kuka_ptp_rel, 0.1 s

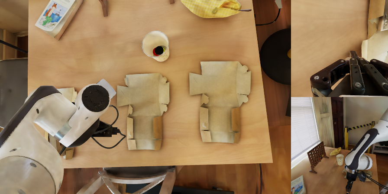R joints 6 33 12 -123 59 152 -38, 520 244 17, -1 54 -84, -2 84 54, 1. Camera 459 -200 848, 12 24 -96, 2 -97 -24

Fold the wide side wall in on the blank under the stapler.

PTP_REL {A1 0.39, A2 0.15, A3 0.04, A4 0.22, A5 0.09, A6 0.17, A7 0.30}
GRIP(0.3)
